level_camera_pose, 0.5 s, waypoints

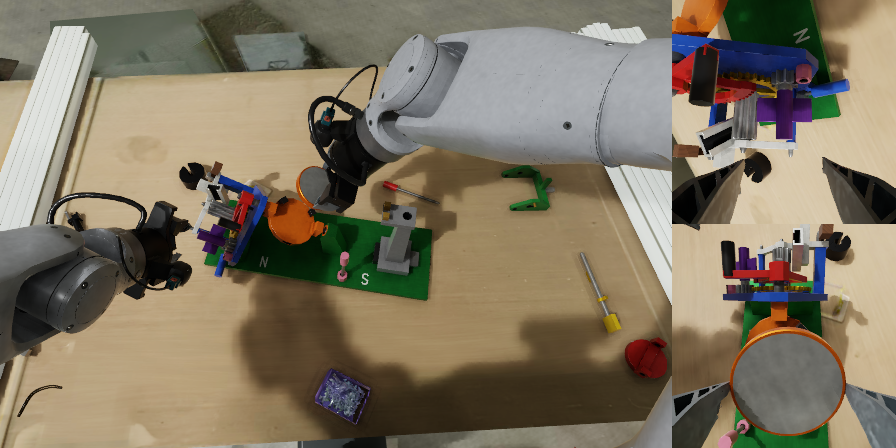R -21 533 342, -50 86 9, 17 0 98, 72. L -252 589 275, 13 82 56, -40 56 -72, 49. Camera 757, 0 89 46, 100 0 0
R495633335450586509517500598072 L437647319513582556460556428049

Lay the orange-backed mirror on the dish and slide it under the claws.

R486652332452587506517502599030 L437647319513582556460556428050
